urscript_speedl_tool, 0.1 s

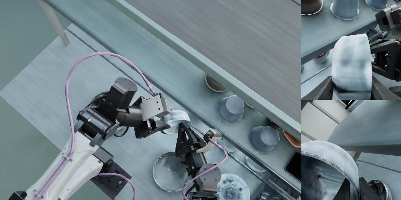R 102 858 188, -29 11 95, 63 77 11, 9. L 40 803 198, 82 56 5, 20 -21 -96, 40. Camera 1305, 0 95 31, 100 0 0

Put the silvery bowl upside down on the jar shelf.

speedl(in_tool([0.000, 0.000, 0.000, -0.01, 0.01, 0.02]), a=5) # right
rq_move(141) # right
speedl(in_tool([-0.009, -0.007, 0.000, 0.04, -0.05, 0.05]), a=5) # left
rq_move(184) # left
